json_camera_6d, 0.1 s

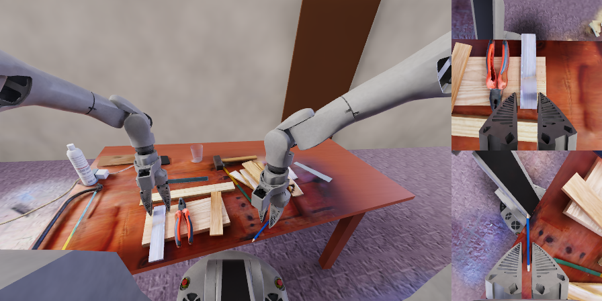R 152 259 607, 1 86 51, -72 -35 60, 24. L -256 228 642, 5 93 36, -96 14 -23, 56. Base. Camera 562, -1 -86 -51
{"right": {"position": [0.152, 0.259, 0.607], "rotation": [-0.693, 0.370, -0.618, -0.720, -0.345, 0.601], "gripper": 0.024}, "left": {"position": [-0.256, 0.228, 0.642], "rotation": [0.268, 0.329, -0.905, -0.962, 0.145, -0.232], "gripper": 0.056}, "base": [0.000, 0.000, 0.000]}

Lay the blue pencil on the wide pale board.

{"right": {"position": [0.151, 0.263, 0.610], "rotation": [-0.686, 0.378, -0.622, -0.728, -0.340, 0.596], "gripper": 0.026}, "left": {"position": [-0.258, 0.215, 0.634], "rotation": [0.274, 0.330, -0.904, -0.960, 0.146, -0.238], "gripper": 0.058}, "base": [0.000, 0.000, 0.000]}
